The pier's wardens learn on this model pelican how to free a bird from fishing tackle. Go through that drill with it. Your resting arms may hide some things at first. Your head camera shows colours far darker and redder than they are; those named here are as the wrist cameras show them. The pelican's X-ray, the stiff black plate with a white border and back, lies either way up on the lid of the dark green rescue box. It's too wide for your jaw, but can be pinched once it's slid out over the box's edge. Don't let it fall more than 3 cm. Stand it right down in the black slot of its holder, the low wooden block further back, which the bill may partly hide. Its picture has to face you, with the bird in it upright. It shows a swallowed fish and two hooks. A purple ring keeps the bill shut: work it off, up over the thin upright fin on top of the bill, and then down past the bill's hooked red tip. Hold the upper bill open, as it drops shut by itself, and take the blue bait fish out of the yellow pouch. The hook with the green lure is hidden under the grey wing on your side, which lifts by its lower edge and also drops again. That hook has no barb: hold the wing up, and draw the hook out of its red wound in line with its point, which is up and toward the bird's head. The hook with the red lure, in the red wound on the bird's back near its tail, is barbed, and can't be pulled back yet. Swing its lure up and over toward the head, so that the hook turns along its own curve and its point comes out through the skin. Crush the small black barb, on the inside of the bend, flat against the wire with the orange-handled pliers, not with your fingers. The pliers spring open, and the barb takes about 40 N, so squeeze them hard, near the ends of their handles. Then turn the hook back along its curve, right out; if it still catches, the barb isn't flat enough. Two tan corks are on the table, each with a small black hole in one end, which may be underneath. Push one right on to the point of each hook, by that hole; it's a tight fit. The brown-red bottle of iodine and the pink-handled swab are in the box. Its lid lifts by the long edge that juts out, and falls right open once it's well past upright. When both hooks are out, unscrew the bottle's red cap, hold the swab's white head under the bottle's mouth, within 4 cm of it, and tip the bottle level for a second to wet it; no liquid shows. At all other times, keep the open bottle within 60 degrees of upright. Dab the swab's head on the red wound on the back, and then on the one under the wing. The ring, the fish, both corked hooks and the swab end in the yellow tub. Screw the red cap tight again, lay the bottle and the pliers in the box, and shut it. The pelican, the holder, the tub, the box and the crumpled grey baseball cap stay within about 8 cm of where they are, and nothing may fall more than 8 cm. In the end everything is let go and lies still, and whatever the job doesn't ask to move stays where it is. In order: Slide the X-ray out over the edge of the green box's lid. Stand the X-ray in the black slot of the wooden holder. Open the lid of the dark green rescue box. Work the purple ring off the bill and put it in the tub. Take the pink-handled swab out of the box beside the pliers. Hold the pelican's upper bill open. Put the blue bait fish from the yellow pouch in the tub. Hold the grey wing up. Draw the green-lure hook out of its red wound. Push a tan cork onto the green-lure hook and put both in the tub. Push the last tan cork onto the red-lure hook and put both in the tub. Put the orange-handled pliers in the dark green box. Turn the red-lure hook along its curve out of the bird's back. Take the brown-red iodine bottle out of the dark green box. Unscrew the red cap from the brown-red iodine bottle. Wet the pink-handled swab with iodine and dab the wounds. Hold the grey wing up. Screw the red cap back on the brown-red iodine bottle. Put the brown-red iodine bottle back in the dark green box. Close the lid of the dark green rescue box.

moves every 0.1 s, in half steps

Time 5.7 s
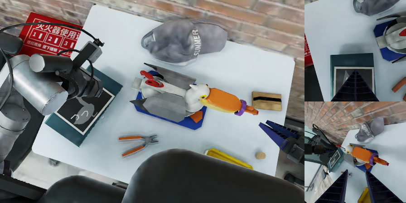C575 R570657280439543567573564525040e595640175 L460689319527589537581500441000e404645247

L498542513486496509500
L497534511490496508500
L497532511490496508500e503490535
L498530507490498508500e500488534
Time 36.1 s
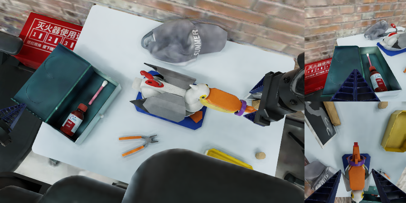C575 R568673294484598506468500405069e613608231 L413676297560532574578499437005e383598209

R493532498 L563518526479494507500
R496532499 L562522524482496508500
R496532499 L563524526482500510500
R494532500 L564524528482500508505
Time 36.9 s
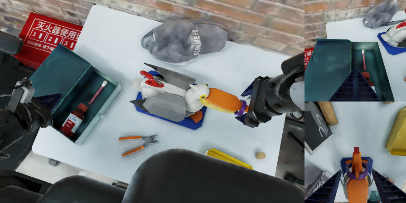C575 R566683295483598506468500405069e611613232 L433686306552555566581495441006e380596219

R497520499 L539516517491502505500
R499508496498500501460 L537516517490502508500
R501502497500500500460 L543534522480502517500
R501502497500498500460 L550522526483506514500
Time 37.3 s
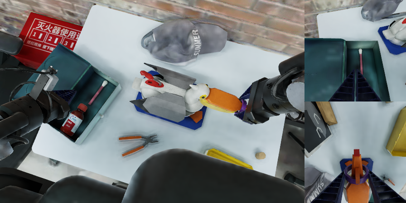C575 R566685295483598506468500405049e610615232 L443692311546568557580495441006e379599235

R499500498500498500460 L545524521480504517506
R501500497498500501460 L543530522475502521506
R503492497498500501460 L541520522476504523505
R505482496 L530518520474504523500
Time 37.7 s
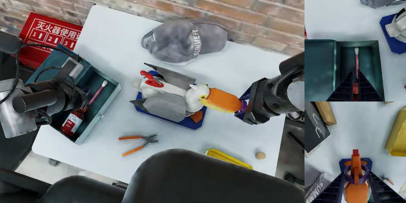C575 R566685294483598505468499405049e610614232 L450698314537582544581496441012e381600254

R508474498 L523514518474502523500
R508474499 L520512517474500523500
R516484497 L517510513473500521506
R523496493 L513506515473500521506
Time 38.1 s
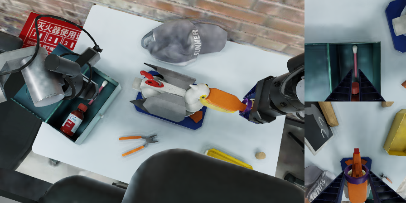C575 R568681294483598505468499405049e612612231 L453701316519596522581497441017e391609270

R526502489 L508506512474500523505
R526502489 L508504510474500523500
R528502489 L504504507471498522500
R528504489 L502504508471498522500
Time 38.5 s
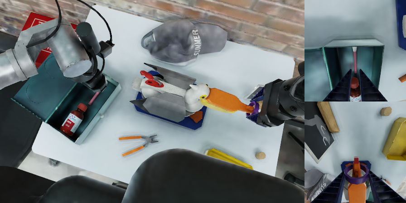C575 R573681292483598505468499405049e613611228 L454703317502600501582499442020e404616282

R517510494 L500504506471498522506
R508514498 L502502506471496522506
R501518497 L499500504485496513500
R499520496
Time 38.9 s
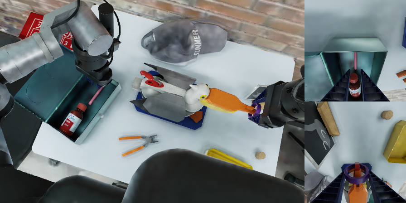C575 R575684292483598505468500405049e614612226 L455703318491599486583500444025e416620290

R510514492
R524508490e505508482
R530504488e506506479
R526504489 Le500486506
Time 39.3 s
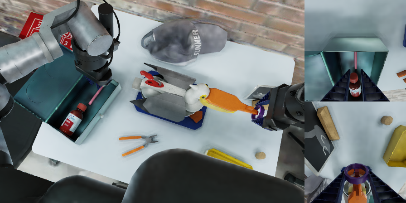C575 R578686291483598505468499405049e614613224 L454703318491599486583500444025e416620289

R522502491 Le501484508
R517502494 L501500504
R515500495
R516500493
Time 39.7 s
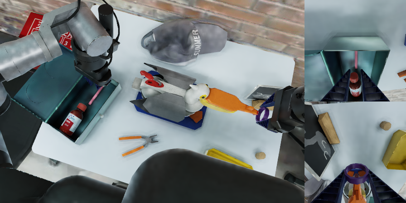C575 R582686289483598505468499405049e615612222 L454703318490598486583500444025e415618290

R517502494 L503498503
R515502495 L503498503
R510500497 L503500501
R504500499
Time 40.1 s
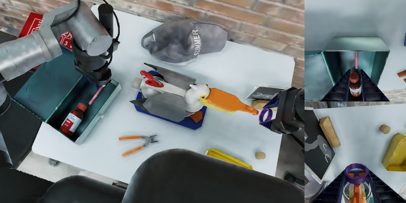C575 R584686289483598505468499405049e615612221 L454703318490599486583500444025e415617290

Le501492504
Le501492504
hold
hold
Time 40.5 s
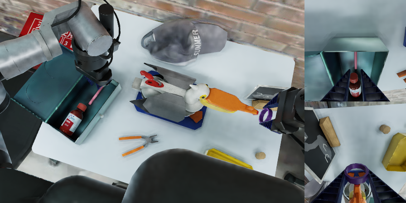C575 R584686288483598505468499405049e616612220 L454703318491599486583500444025e416617291

hold
R501506470502504506490 L499514498
R498514442504508513490 L499528496
R497522425504508513490 L496538493
R497514453502504508490 L496524495
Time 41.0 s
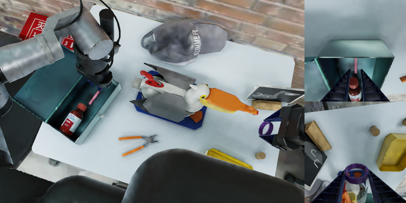C575 R584689278476597509463499407049e619610208 L454708317491599486583500444025e416619290

R486512456502502508490 L496524495
R472514448506506511490 L499532496
R469522430504506513490 L496538493
R479512454502504508490 L497524497
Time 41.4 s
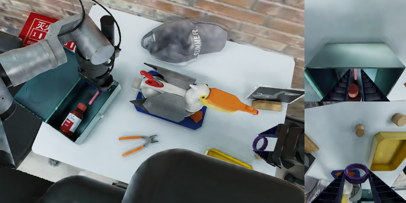C575 R579692268469594513460500409049e620607196 L454714317491599486583500444025e417621289

R478512457500504506490 L497514497
R466512452504506507490e497490453 L499514498
R460518435502506508490 L499516498
R472510459502502506490 L499510498
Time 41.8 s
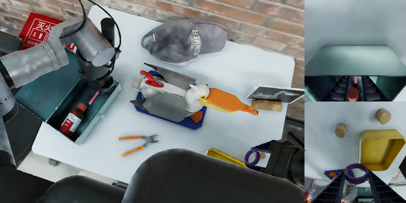C575 R573695258466592517456500410049e619603187 L454716317491599486583500444025e418623289

R474510458499504504490 L499504498500502500474
R465510450502506506490 L500502500500502500474
R458514436502506506490 L500502500500500500488
R472508459 L499502498500500500493
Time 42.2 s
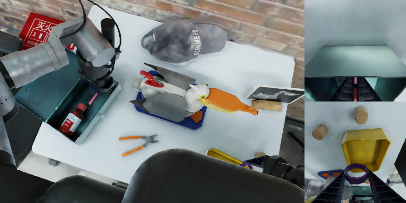C575 R568697250464591520452501412049e618600182 L454717317491599486583500444007e418623289

R480510471 L499502498500500500493
R485514480501502502490 L499502498500500500493
R486540482 L500472500
R490564489 L500442500
